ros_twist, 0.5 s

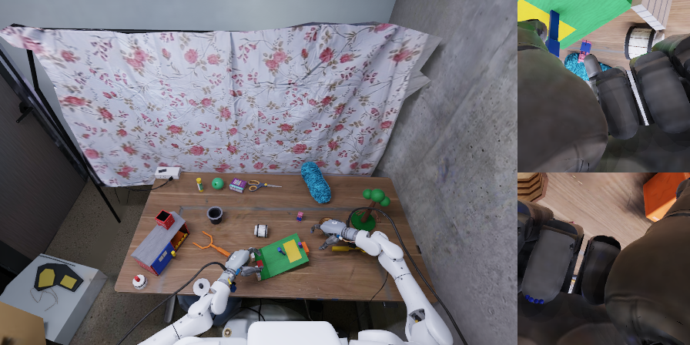R 518 -227 95, -6 25 -97, -96 -27 -1, 77, tips -68 -125 231, -66 -215 231, -26 -142 131, -7 -150 124, 12 -154 121. L 404 56 116, 18 -63 -75, 98 20 6, 45, tips -57 138 228, -57 193 228, -20 146 129, -1 149 124, 18 153 119. Camera -65 66 1251, 66 -1 -75, 0 -100 0

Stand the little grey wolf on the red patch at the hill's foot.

right_twist: {linear: {x: 0.000, y: 0.000, z: 0.000}, angular: {x: 0.00, y: 0.00, z: 0.00}}
right_gripper: {position: 0.080}
right_thumb: {thumb_x: 0.000, thumb_y: 0.000, thumb_z: 0.000}
right_index: {index_x: 0.000, index_y: 0.000, index_z: 0.000}
right_middle: {middle_x: 0.000, middle_y: 0.000, middle_z: 0.000}
right_ring: {ring_x: 0.000, ring_y: 0.000, ring_z: 0.000}
right_little: {little_x: 0.000, little_y: 0.000, little_z: 0.000}
left_twist: {linear: {x: -0.049, y: 0.105, z: -0.035}, angular: {x: -0.11, y: 0.18, z: 0.48}}
left_gripper: {position: 0.048}
left_thumb: {thumb_x: 0.000, thumb_y: 0.000, thumb_z: 0.000}
left_index: {index_x: 0.000, index_y: 0.000, index_z: 0.000}
left_middle: {middle_x: 0.000, middle_y: 0.000, middle_z: 0.000}
left_ring: {ring_x: 0.000, ring_y: 0.000, ring_z: 0.000}
left_little: {little_x: 0.000, little_y: 0.000, little_z: 0.000}
